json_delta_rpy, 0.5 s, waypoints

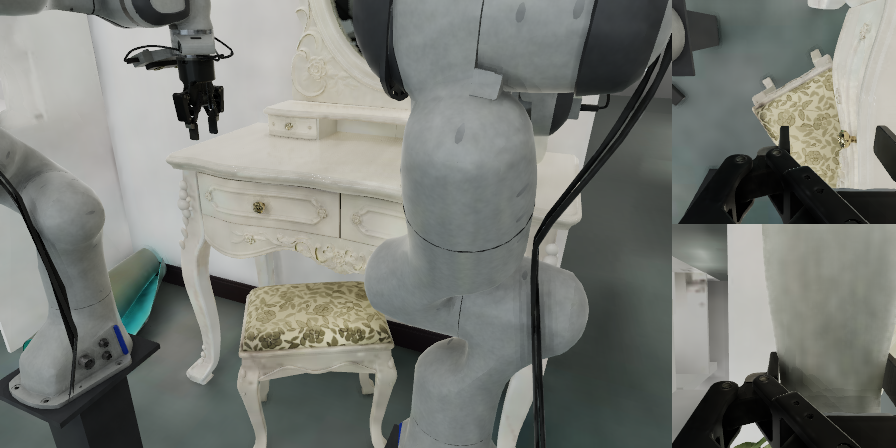R 542 -371 996, 97 1 -24, -2 100 -1, 71. L 330 291 849, 0 0 -100, 100 0 0, 63. Camera -506 -416 1098, 83 38 -41, 41 -91 0

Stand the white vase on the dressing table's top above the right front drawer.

{"right": {"position": {"x": -9.0, "y": 2.0, "z": -23.1}, "rotation": {"roll": 0.5, "pitch": 0.1, "yaw": 1.2}, "grip": 0.35}, "left": {"position": {"x": -0.2, "y": 0.0, "z": 0.2}, "rotation": {"roll": 0.0, "pitch": 0.1, "yaw": 0.0}}}
